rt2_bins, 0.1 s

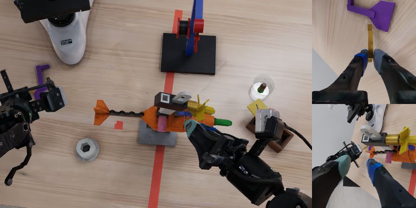R 239 -60 261, 62 71 -32, 19 -54 -82, 26. L 315 312 56, 55 27 -79, -71 -35 -61, 7. Camera 56 -18 910, 31 4 -95, 12 -99 0

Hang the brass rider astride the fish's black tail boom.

0 125 144 128 140 141 130 181 123 122 138 125 120 121 255
